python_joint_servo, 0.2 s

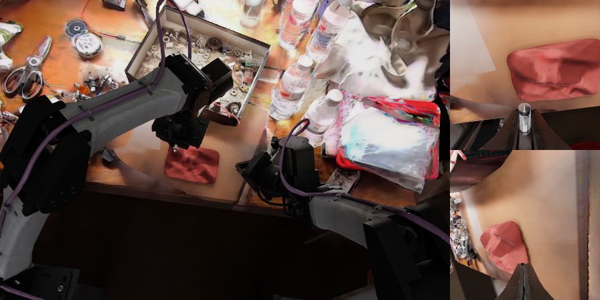R joints 24 96 32 16 -23 60, 303 -103 49, 40 60 -69, -29 -63 -72, 0. L joints -40 127 106 -72 -2 -27, 324 47 91, -2 5 -100, -22 -97 -5, 9. Camera 2 -2 850, 39 -7 -92, 11 -99 12
right.servo_j([0.421, 1.681, 0.555, 0.287, -0.398, 1.055])
right.gripper.move(0.000)
left.servo_j([-0.691, 2.216, 1.857, -1.257, -0.029, -0.475])
left.gripper.move(0.009)

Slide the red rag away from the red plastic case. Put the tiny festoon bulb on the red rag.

left.servo_j([-0.741, 2.264, 1.942, -1.296, 0.008, -0.630])
left.gripper.move(0.004)
